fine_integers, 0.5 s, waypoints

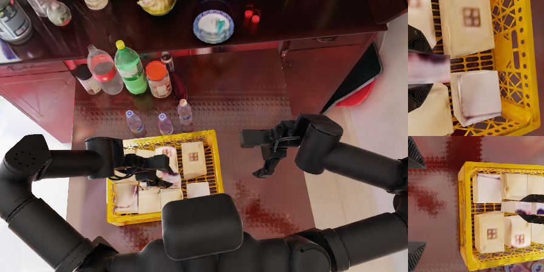R 312 -189 305, 0 34 -94, 100 0 0, 96. L 324 107 118, -5 -49 -87, -99 11 0, 39. Camera 17 -20 1313, 37 -2 -93, -9 -100 -2
31158,-18887,30548,-20346,-20335,-3591,9567,32431,10743,11793,18130,-20248,4819,3934

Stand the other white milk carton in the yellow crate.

31245,-18929,30637,-20396,-20291,-3606,9532,32459,10598,10830,18081,-20280,4846,3230
